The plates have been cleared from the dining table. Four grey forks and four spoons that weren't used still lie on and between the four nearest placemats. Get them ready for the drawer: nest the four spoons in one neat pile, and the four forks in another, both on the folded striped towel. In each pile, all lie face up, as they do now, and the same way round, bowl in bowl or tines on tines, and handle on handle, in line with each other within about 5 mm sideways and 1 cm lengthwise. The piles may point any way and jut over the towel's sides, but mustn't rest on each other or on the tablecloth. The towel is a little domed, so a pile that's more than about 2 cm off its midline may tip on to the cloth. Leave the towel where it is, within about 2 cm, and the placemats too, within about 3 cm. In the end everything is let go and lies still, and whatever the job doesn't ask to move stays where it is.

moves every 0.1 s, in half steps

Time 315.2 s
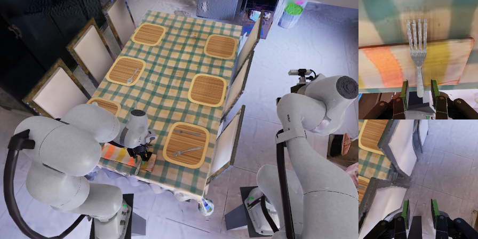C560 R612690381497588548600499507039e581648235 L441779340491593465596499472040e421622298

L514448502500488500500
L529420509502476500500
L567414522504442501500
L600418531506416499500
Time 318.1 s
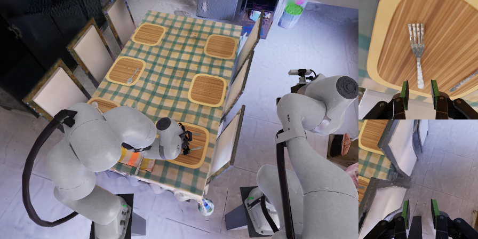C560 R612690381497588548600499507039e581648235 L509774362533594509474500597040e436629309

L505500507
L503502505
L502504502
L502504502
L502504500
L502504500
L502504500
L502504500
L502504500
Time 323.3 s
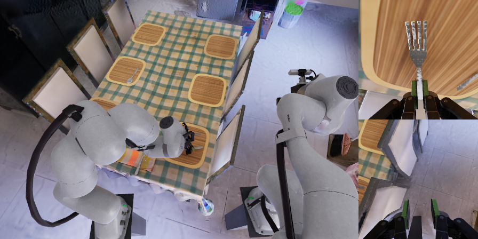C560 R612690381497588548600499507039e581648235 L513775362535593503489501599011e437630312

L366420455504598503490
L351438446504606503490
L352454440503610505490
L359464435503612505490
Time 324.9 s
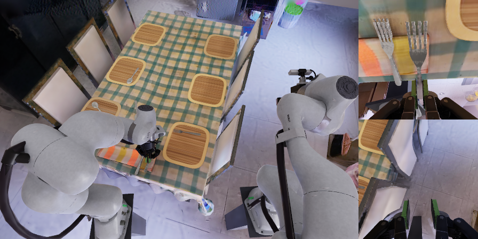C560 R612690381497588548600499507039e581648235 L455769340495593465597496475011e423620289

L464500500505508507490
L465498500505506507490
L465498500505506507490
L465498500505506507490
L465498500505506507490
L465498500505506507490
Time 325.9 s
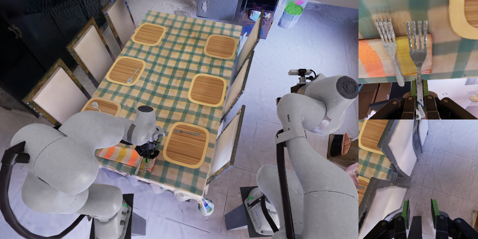C560 R612690381497588548600499507039e581648235 L453769340493594465596497473011e422620289

L478494500503502505490
L478494500503502505490
L478494500503502505490
L478494500503502505490
L478494500503502505490
L480494499503502505490
L486494498
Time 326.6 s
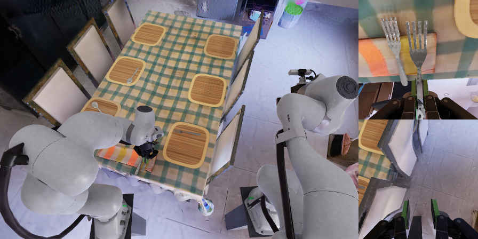C560 R612690381497588548600499507039e581648235 L451769340492594466596498472011e422620288

L492496499
L496498499
L496498497
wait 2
L494500499
L490500500
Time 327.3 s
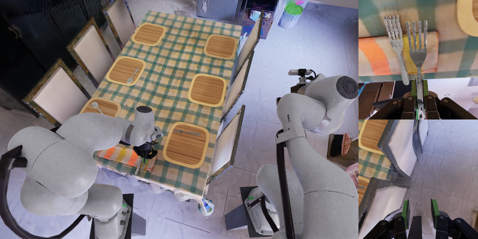C560 R612690381497588548600499507039e581648235 L450769340491594467596499472011e422620287

L478504500
L467508501
L457518503
L451528504
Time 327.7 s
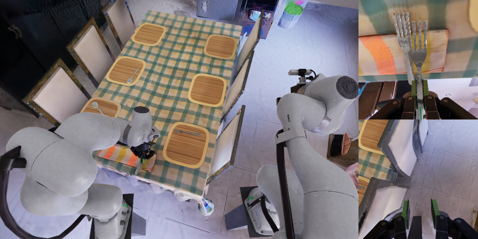C560 R612690381497588548600499507039e581648235 L446770340491594467596500472011e421620287

L461536503500498500490
L473544502
L490542500
L500540500
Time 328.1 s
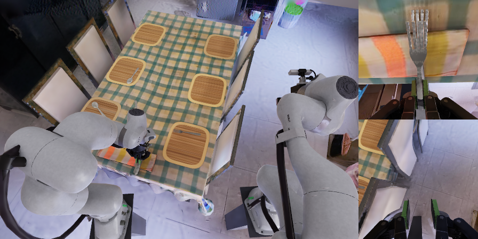C560 R612690381497588548600499507039e581648235 L440773340490594469596501473011e421620289

L506532501494500499490
L508526501494500499490
L508522503
L507518505
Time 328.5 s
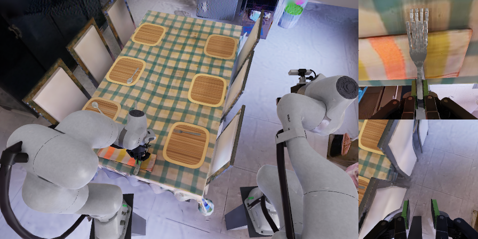C560 R612690381497588548600499507039e581648235 L440775339490594468596501472011e421620291

L509518506
L509516506
L509516506
L509516506
L509516506
L509516506
L509516506
L507514505
L505510505
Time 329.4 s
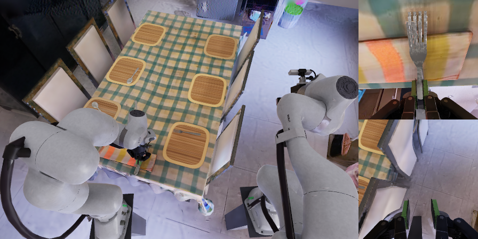C560 R612690381497588548600499507039e581648235 L441777340490594467596500472011e421621294

L503506505
L504502503
hold
hold
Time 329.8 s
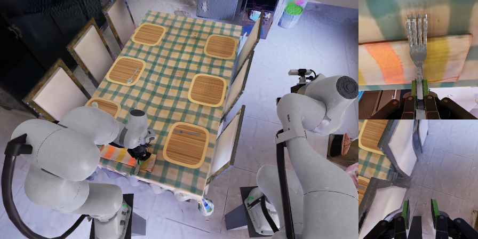C560 R612690381497588548600499507039e581648235 L441777340491594466596499472011e421621295

hold
hold
L502498500500498500529
L502498500500498500529
L502500500500498500529
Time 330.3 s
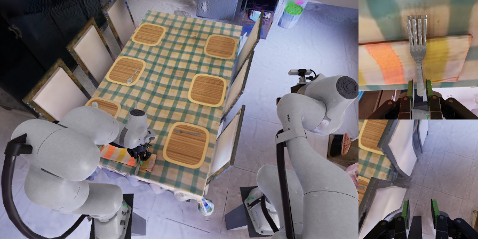C560 R612690381497588548600499507039e581648235 L441777340491594467596499472029e421621295

L502500498500498500517
hold
hold
hold
hold
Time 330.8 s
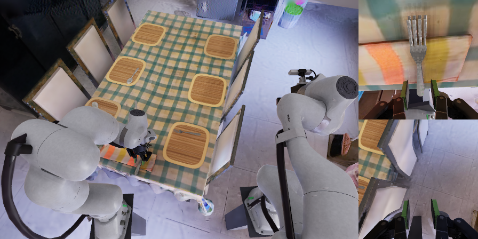C560 R612690381497588548600499507039e581648235 L441777340491594467596500472040e421621295

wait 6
L500488498
L500476498
L513450506500492500500
L526422517500482500500
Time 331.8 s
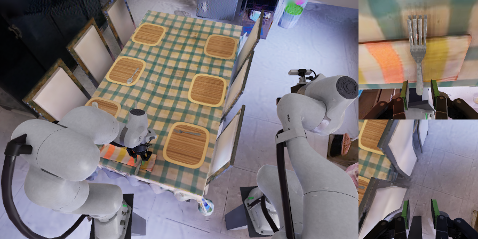C560 R612690381497588548600499507039e581648235 L442776341491593465597500475040e421621295

L562414543502458500500
L592416566504436501500
L618436579504422499500
L632454583500416498500
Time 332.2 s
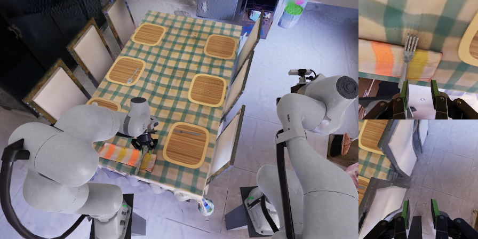C560 R612690381497588548600499507039e581648235 L453766352502595468600501507040e421621293

L640476585496412497500
L644492585495410495500
L649506592495410495500
L650514595495410493500
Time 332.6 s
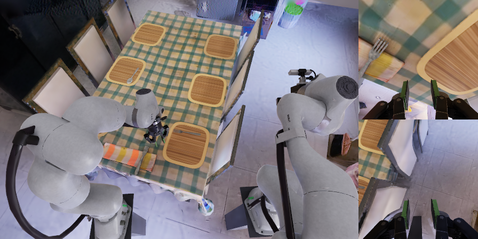C560 R612690381497588548600499507039e581648235 L472763365516595473585501552040e422623302

L650518597495410493500
L650520597497410493500
L646524596497410495500
L646526594497412495500
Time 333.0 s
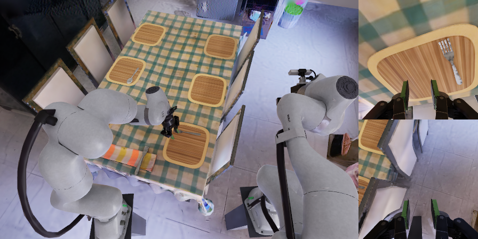C560 R612690381497588548600499507039e581648235 L489766378526595482556500583040e425628313

L630530583497422493500
L611534576499432494500
L578534556499454496500
L550530539499470496500
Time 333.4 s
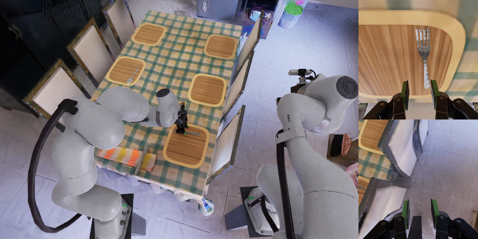C560 R612690381497588548600499507039e581648235 L506773389532595493521500598040e432635324

L530516523499484496500
L518502515501492496500
L512492510
L513486506
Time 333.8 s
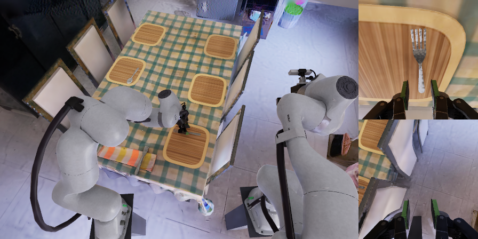C560 R612690381497588548600499507039e581648235 L508776391533594494516500599040e434638327

L513486504
L513486504
L511486504
L512486502
L512486502
L512488502
L512488502
L512488502
L512488502
L512488502
L510488502
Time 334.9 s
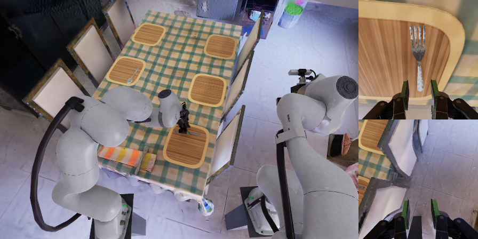C560 R612690381497588548600499507039e581648235 L509775391533594495515500599040e434638326

L506490501
L502492500
L498494500
L496494499
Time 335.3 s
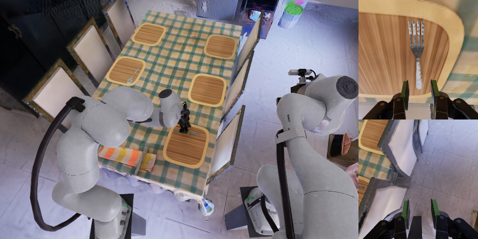C560 R612690381497588548600499507039e581648235 L510775392534594495514500599040e434638326

L494494499
L496494499
L496494497
L496496497
L496496497
L496496497
L499498496500502500491
L503500496500502500491
L509510493500502500491
L517518493
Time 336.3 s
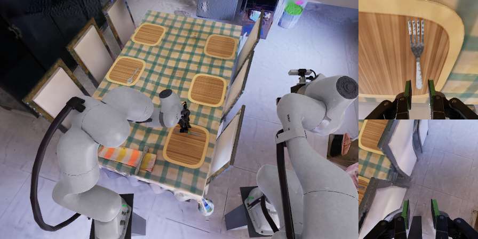C560 R612690381497588548600499507039e581648235 L510775391534594495515500599031e435638326

L519528493
L519540495
L513542498
L510540502
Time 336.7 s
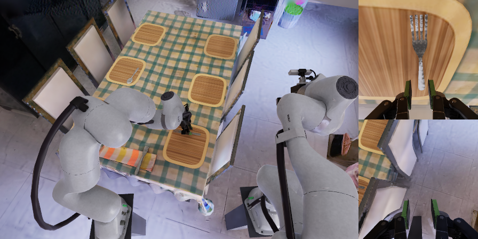C560 R612690381497588548600499507039e581648235 L512777390534594495516499599031e436639327

L507534505
L507530507
L507526507
L507526505
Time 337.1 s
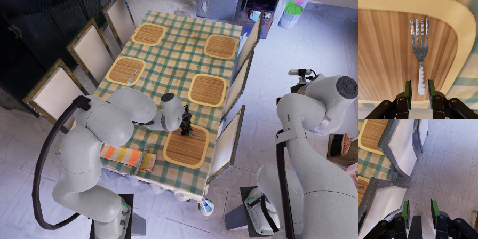C560 R612690381497588548600499507039e581648235 L512780390533594495515500599031e437640328

L507524505
L507522505
L507520505
L507518505
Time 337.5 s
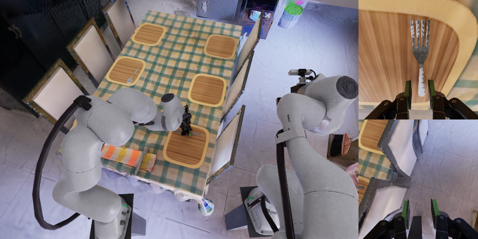C560 R612690381497588548600499507039e581648235 L512781390533594495515500599031e437641329

L508516503
L508514503
L506510503
L506506501
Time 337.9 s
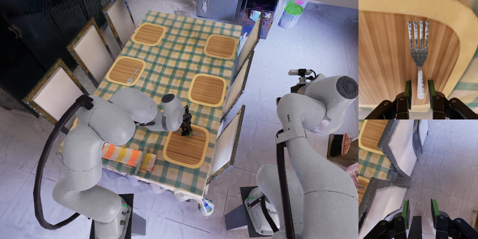C560 R612690381497588548600499507039e581648235 L513782390534594495515500599031e437642330

L504504501
L504502501
hold
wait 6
L502498500500500500470
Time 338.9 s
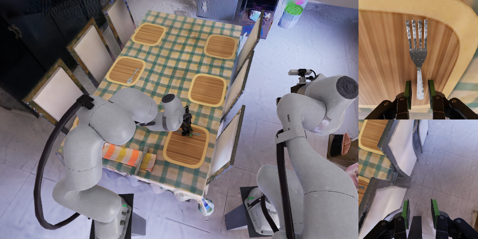C560 R612690381497588548600499507039e581648235 L513783391534594495515500599030e437642331

L500496500500500500470
L500494500500500500471
L500496498500500500488
L498496498500500500489
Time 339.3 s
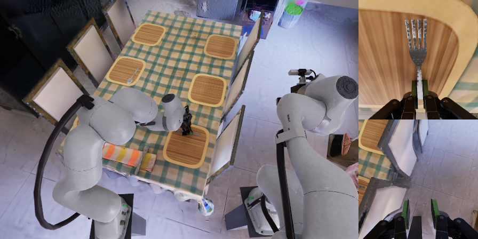C560 R612690381497588548600499507039e581648235 L513783391534594495515500599011e437642330

L498494498500500500489
L498486498500500500489
L498478498
L490450490500508500490
L479424480500516502490
L444408450498540502490
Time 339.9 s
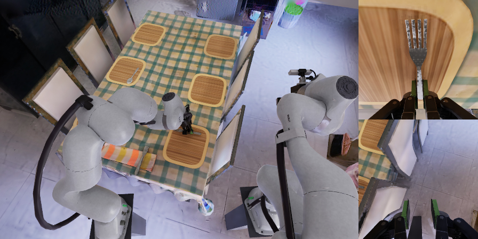C560 R612690381497588548600499507039e581648235 L514779391534594494521499598011e436641329

L409400426498560502490
L374412403500576502490
L353428388501584504490
L345444376501588506490
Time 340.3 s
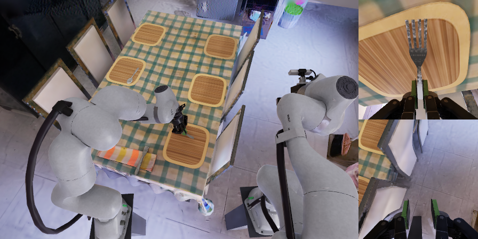C560 R612690381497588548600499507039e581648235 L501768381531593481556498583011e429632320

L345456372501590506490
L345464372503592509490
L343470376505592509490
L340476379507594509490
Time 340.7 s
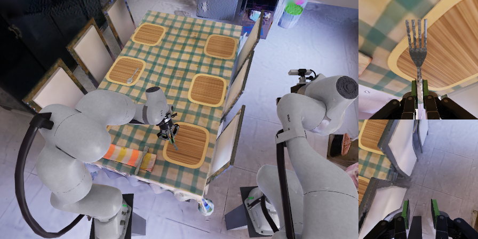C560 R612690381497588548600499507039e581648235 L486765367523592469585496552011e425626310

L338482381506594511490
L337488383506592511490
L337492385506592511490
L349500397506580511490
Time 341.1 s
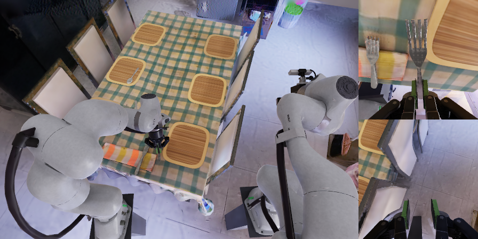C560 R612690381497588548600499507039e581648235 L467765350506593464600494501011e423622297

L361508409506570511490
L389512434506550513490
L414514455506534511490
L439510475508518512490
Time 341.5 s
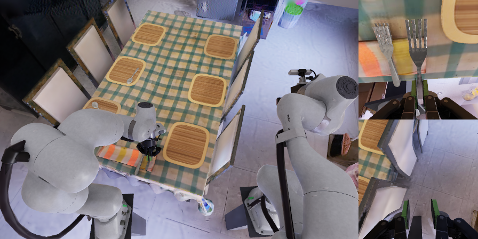C560 R612690381497588548600499507039e581648235 L456767342497593464597494476011e422620290

L452504486506510511490
L459498489506506511490
L461494491506506511490
L463494492506506511490
L463494492506506511490
